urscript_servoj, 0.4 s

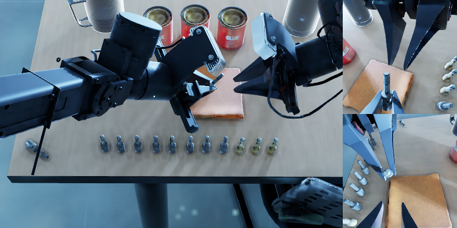R joints 5 129 99 -52 -60 -74, 432 -110 80, -5 86 -50, 99 -2 -13, 20. L joints -34 120 80 1 25 28, 421 -52 84, 37 -74 -57, -92 -37 -11, 12. Camera -6 -11 698, 52 2 -86, 3 -100 0
servoj([0.0886, 2.2496, 1.7292, -0.9062, -1.0446, -1.2966]) # right
rq_move(195) # right
servoj([-0.5861, 2.0879, 1.4032, 0.0109, 0.4297, 0.4956]) # left
rq_move(220) # left

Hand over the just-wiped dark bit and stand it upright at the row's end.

servoj([0.0921, 2.2086, 1.7232, -0.8997, -1.1461, -1.2528]) # right
servoj([-0.5867, 2.0899, 1.4020, 0.0088, 0.4309, 0.5003]) # left
rq_move(255) # left
